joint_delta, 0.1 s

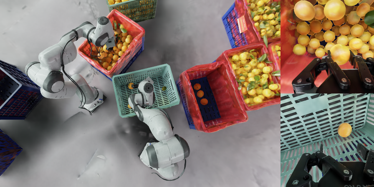R joints 20 9 35 -134 8 159 6, 334 107 163, 7 33 -94, -67 72 20, 81. L joints -13 -23 22 -140 10 119 84, 421 463 276, 1 0 -100, 99 15 1, 44. Camera 127 -99 1350, 13 12 -98, 66 -75 0

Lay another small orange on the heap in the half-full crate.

R548550471513433540579501 L498523515492494534516461
